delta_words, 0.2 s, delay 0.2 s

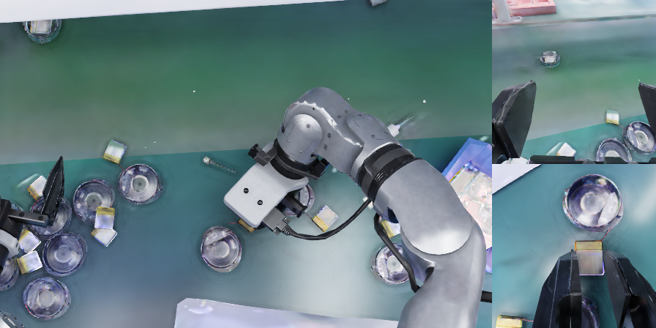R 8 924 142, -38 80 -47, -76 2 65, 20. L -242 804 185, 20 30 93, 98 -5 -19, 80. Camera 952, 0 98 22, 100 0 0

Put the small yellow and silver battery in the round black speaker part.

R left 18 up 15 near 17 cw 17 tipleft 1 close 7 L right 0
